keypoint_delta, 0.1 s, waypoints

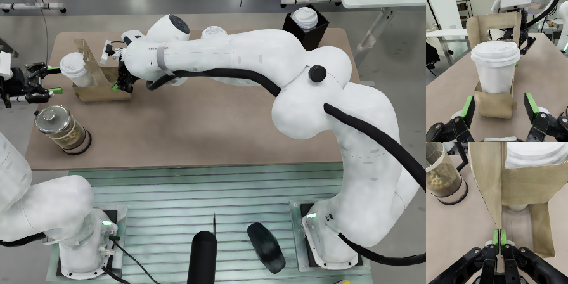R -319 802 569, -70 71 -8, -12 0 99, 2. L -496 778 577, 95 17 27, 27 0 -96, 82. Camera 886, 1 91 41, 100 -1 0

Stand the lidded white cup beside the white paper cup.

R501502501499498502500498493 L527500512500502502499503501
